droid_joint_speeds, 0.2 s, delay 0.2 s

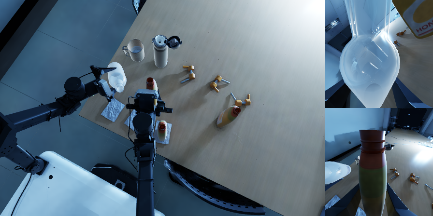R joints 30 103 80 8 10 0, 500 -44 233, 90 33 -30, 35 -93 4, 41. L joints -13 109 60 42 21 47, 512 140 159, 84 -52 -13, -46 -57 -68, 72. Camera 306 -190 973, 21 11 -97, 46 -89 0

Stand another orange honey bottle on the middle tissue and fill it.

[0.34, -0.08, -0.91, 0.98, 0.10, -0.01, 1.00, 0.00, 0.00, 0.00, 0.00, 0.00, 0.00, 0.63]
